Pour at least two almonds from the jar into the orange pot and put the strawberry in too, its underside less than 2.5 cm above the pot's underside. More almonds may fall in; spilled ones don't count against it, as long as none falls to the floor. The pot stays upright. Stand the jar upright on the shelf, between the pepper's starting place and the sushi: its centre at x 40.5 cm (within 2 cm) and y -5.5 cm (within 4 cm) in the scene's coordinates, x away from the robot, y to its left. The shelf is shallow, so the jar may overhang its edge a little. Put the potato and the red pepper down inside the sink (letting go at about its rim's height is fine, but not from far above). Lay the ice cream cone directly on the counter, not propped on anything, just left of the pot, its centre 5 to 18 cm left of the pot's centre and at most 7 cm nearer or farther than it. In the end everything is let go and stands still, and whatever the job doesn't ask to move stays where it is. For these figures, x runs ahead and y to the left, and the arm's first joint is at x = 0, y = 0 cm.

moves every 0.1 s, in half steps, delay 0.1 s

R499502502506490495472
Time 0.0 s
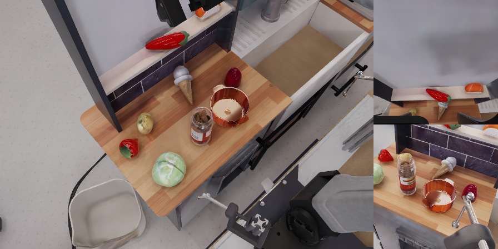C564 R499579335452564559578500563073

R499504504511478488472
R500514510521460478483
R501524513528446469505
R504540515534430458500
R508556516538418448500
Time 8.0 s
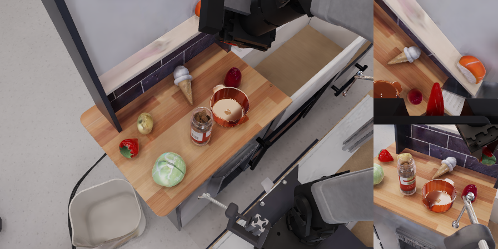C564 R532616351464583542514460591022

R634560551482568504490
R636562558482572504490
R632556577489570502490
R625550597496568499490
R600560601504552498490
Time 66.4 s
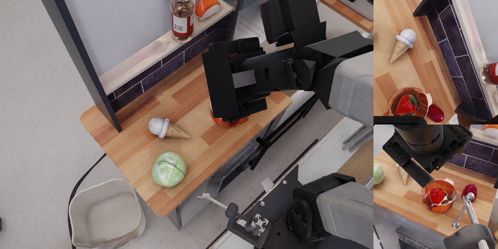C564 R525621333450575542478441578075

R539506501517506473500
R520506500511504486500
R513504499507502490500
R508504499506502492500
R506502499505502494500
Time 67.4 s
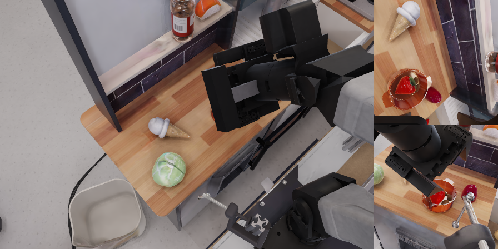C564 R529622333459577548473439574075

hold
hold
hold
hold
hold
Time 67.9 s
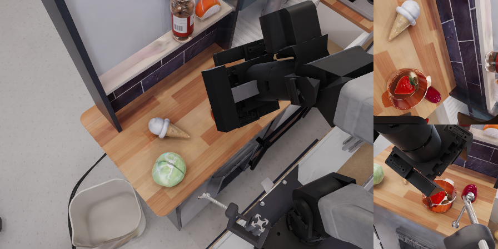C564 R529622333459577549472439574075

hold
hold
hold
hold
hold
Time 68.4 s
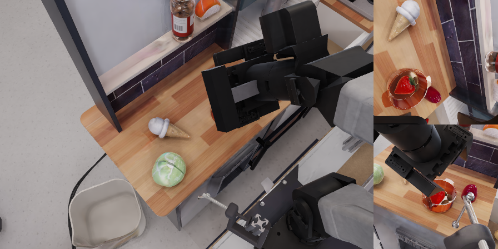C564 R529622333459577549472439574075

hold
hold
hold
hold
hold
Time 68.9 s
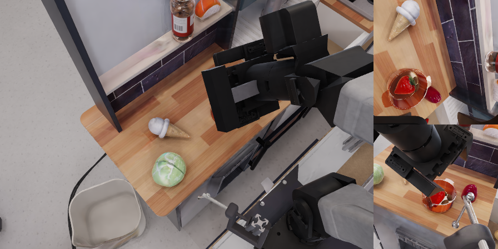C564 R529622333459577549472439574075

done
